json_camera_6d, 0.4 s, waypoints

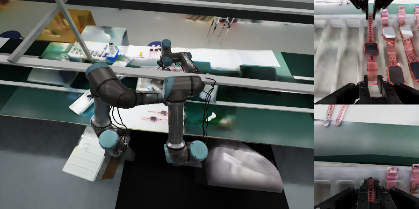R 63 -364 1292, -2 32 95, 100 3 1, 17. L 57 -183 1201, -1 7 100, 100 3 0, 24. Camera 1058, 2 -47 -88
{"right": {"position": [0.063, -0.364, 1.292], "rotation": [0.029, -0.946, 0.323, 0.999, 0.033, 0.007], "gripper": 0.017}, "left": {"position": [0.057, -0.183, 1.201], "rotation": [0.031, -0.997, 0.072, 1.000, 0.031, 0.004], "gripper": 0.024}}

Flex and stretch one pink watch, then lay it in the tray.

{"right": {"position": [0.061, -0.360, 1.296], "rotation": [0.029, -0.944, 0.327, 0.999, 0.034, 0.008], "gripper": 0.000}, "left": {"position": [0.056, -0.181, 1.204], "rotation": [0.032, -0.997, 0.074, 0.999, 0.032, 0.006], "gripper": 0.000}}
